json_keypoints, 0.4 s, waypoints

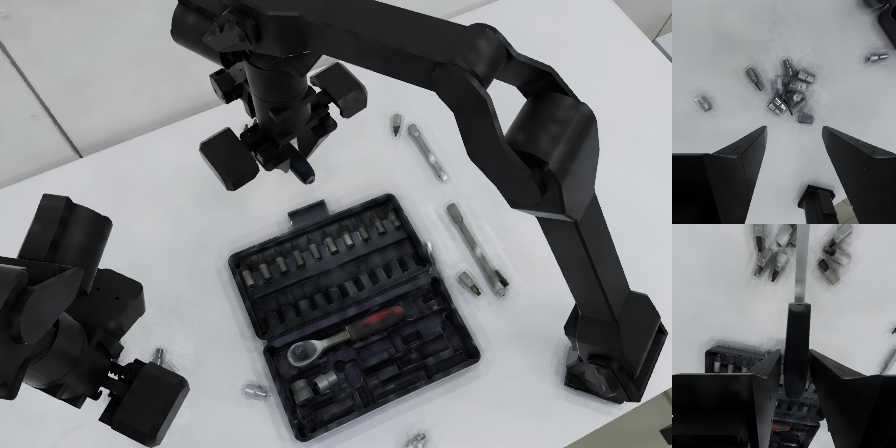R 357 -88 93, -2 -2 -100, 20 -98 1, 20. L 190 182 101, -1 1 -100, -76 -65 0, 50. Camera -5 26 703, 39 -18 -90, -43 -90 0
{"right": {"points": [360.3, -85.9, 213.0, 353.3, -68.5, 92.8, 361.4, -107.6, 93.3]}, "left": {"points": [192.0, 180.5, 221.4, 164.0, 159.7, 101.5, 216.9, 204.9, 101.4]}}

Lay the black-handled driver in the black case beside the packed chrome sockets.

{"right": {"points": [275.3, -54.7, 213.5, 267.4, -49.6, 93.4, 279.1, -65.8, 93.6]}, "left": {"points": [192.1, 180.5, 221.4, 164.0, 159.8, 101.4, 216.8, 204.8, 101.4]}}
